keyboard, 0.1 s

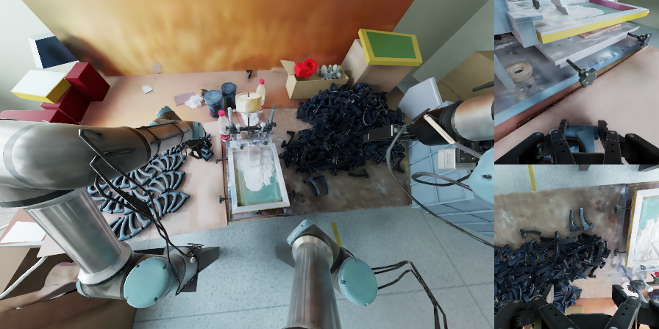R 398 336 264, -1 89 46, -100 -1 -1, 88. L -211 719 424, 58 73 -36, -52 -1 -85, 51. Camera 747, 1 89 46, 100 -1 0

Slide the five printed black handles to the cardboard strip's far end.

L> w3 x10
